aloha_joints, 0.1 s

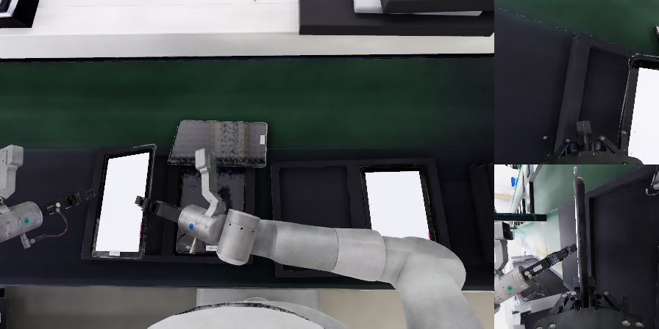R joints 34 13 -79 -106 114 -9 -36, 290 252 148, 34 84 -42, 3 -46 -89, 9. L joints 11 111 43 -106 -125 11 -14, 317 423 76, 46 -30 -83, 19 -89 42, 0. Camera 147 1 855, 31 3 -95, 1 -100 -3
[0.185, 1.929, 0.746, -1.849, -2.187, 0.190, -0.241, 0.00, 0.592, 0.222, -1.381, -1.854, 1.996, -0.156, -0.625, 0.13]

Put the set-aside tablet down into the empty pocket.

[0.167, 1.924, 0.771, -1.907, -2.255, 0.130, -0.204, 0.00, 0.561, 0.439, -1.342, -2.036, 2.032, -0.128, -0.579, 0.00]
